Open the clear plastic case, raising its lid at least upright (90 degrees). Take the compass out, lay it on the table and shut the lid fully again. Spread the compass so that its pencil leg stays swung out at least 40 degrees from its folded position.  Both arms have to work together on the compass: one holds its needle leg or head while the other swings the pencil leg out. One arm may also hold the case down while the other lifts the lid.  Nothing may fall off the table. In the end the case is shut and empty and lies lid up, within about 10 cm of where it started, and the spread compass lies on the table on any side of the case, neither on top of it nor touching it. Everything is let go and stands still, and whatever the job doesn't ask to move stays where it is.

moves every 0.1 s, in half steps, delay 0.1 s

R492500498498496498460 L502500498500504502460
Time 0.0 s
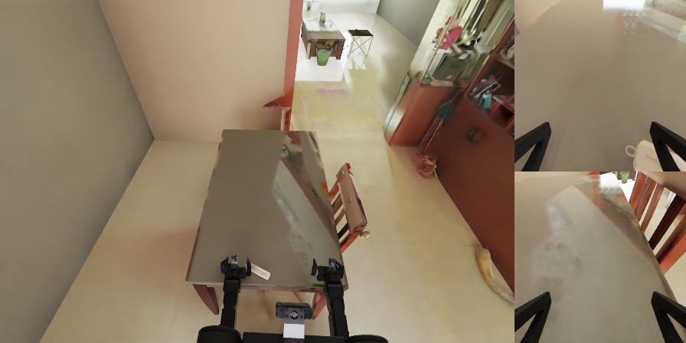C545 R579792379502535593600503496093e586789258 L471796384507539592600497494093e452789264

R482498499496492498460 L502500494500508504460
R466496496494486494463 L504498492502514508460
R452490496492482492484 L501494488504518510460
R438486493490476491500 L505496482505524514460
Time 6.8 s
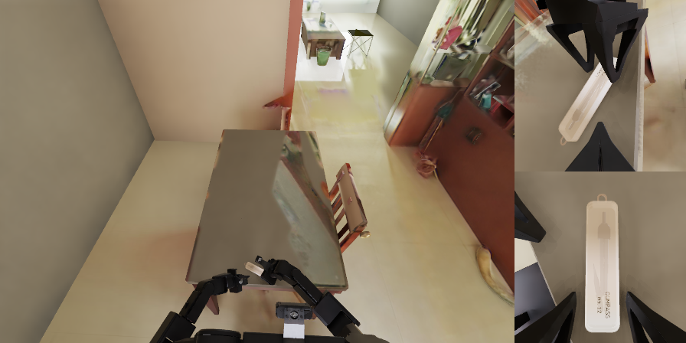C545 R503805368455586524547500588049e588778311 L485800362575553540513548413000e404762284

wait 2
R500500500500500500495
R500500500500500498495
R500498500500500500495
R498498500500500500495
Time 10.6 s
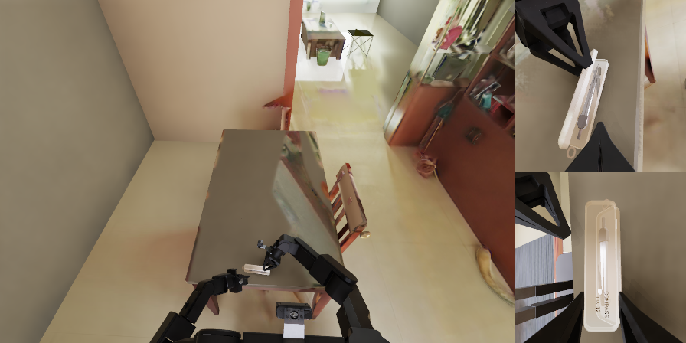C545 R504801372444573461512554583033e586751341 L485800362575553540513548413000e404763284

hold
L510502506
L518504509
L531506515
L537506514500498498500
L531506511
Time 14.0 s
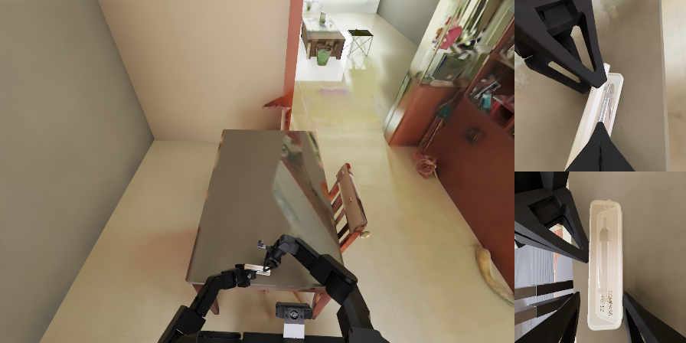C545 R504801372444573461512555583056e586749342 L494802369574553541514548413000e412768291

R484482509e491470522 L502492510502500500500
R481480511e489464525 L505486514
R489488513504498496500 L503486516
R486490509 L503486514
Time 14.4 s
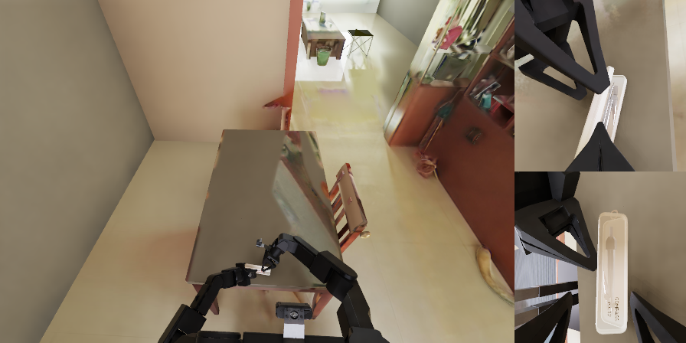C545 R502798373443572461512554583057e586746344 L495800370574553541513549414000e412768292

R484492503 L501488514
R484492503e489480515 L501488516
R486492503e491476516 L501490518
R496496506 L501492518
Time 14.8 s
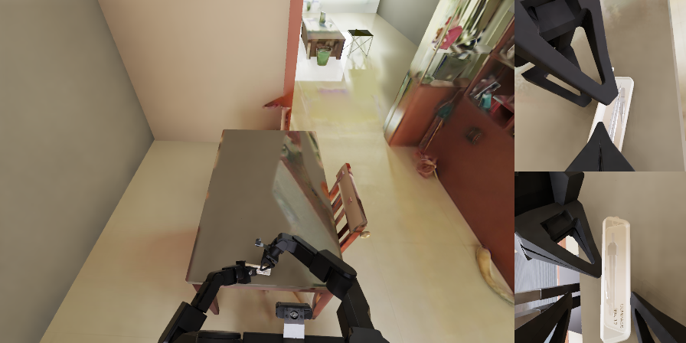C545 R501798373443572460511555583057e585745345 L495799373574553541513550414000e413768294

R496494508 L503494516
R496496506 L503498516
R498496506 L503498518
R498496506 L503500516
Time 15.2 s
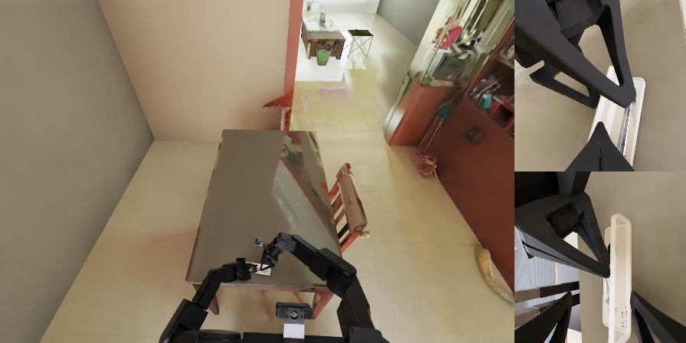C545 R501798373443572460511554583057e585743346 L495798377574553542513550414000e414768297

R496496506e496482510 L503502512
R496496506e495480512 L500502504496502500500
R502498508 L496500498492504500500
R502496510 L490496496486506501500
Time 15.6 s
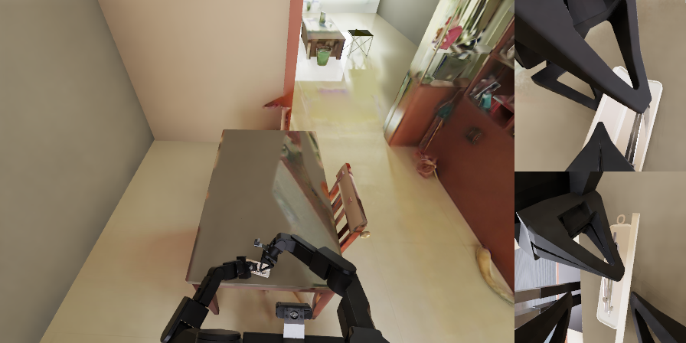C545 R500797373443572460511554583057e584742347 L496798377575554539512547413000e414767299

R502498508 L480498495482508505500
R502498508 L472498495478510507500
R502498508 L462500496474510509500
R502498508 L456504502471512511500
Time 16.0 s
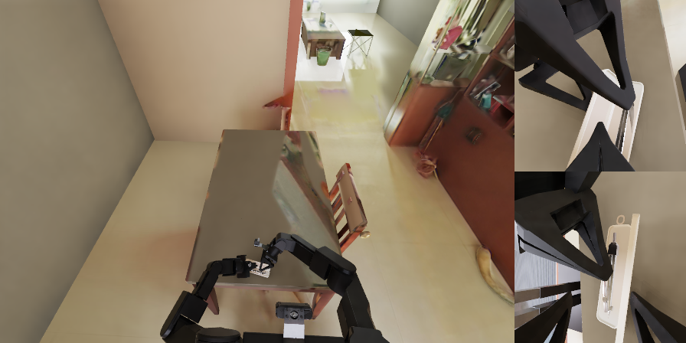C545 R500797372443572460511555583057e584741347 L494798374575562523502533406000e413764304

R502498508 L454506504470512509500
R502498506e498486508 L464506510482504507500
Re498486506 L466508508484502505500
R506502504 L472506499480506503500
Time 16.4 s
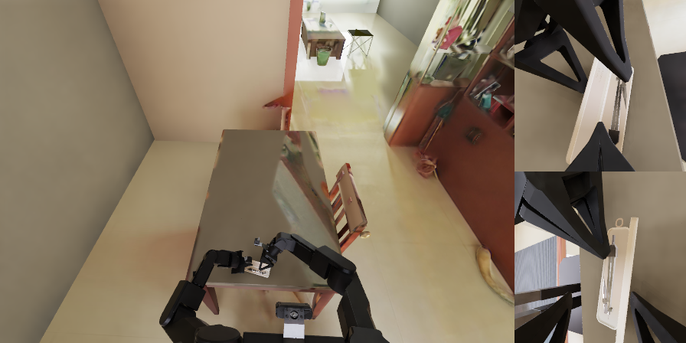C545 R500797373443572460511555583057e584740347 L489798373574567507493519402000e412758312

R504502502 L468506508482504505500e484454541
L475498513488502503500e482454533
L470506501488504507500
L478504501486502503500
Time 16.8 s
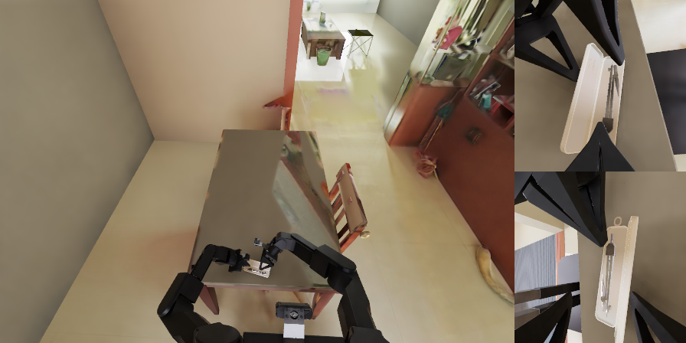C545 R500797373443572461511554583057e584739348 L485799374572569496487508401000e411752318

L480504501486502503500
L480502507490502502500e489460529
L484500505492502502500e489458527
L478502501494502506500
